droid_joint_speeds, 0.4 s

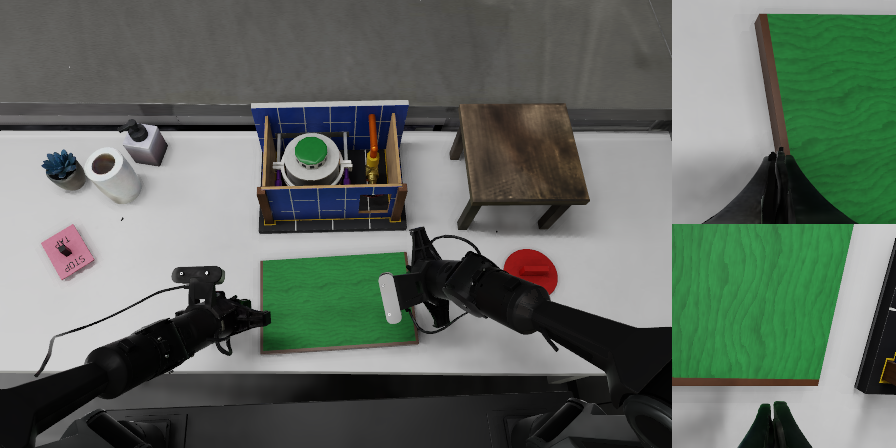R joints 35 87 -38 -15 20 -56, 261 -134 74, 37 18 -91, 89 22 41, 0. L joints -35 80 -16 35 -5 -67, 216 157 58, 45 -32 -83, -12 -95 30, 0. Camera 3 5 849, 42 -1 -91, -2 -100 0

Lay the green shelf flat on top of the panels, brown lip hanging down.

[-0.06, -0.06, 0.12, 0.45, -0.11, 0.21, 1.00, -0.02, 0.00, 0.00, 0.02, 0.01, -0.02, 1.00]
